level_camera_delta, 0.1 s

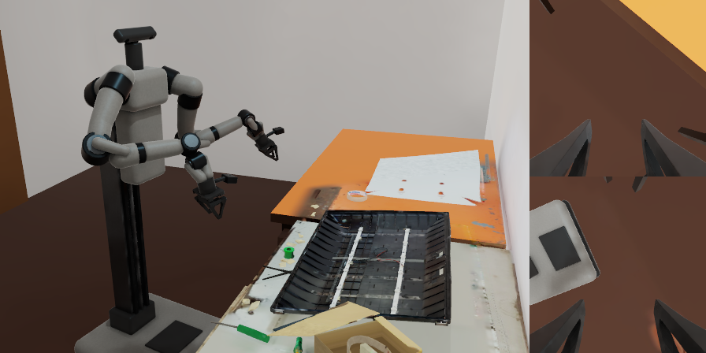R -169 730 1641, 19 97 14, 61 -1 -79, 56. L 44 757 2332, 53 82 23, 40 1 -92, 39. Base. Camera 839, 0 34 94, 100 0 0

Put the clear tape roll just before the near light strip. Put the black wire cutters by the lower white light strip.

R500500500500500500500 L500500500500500500499 B510499496
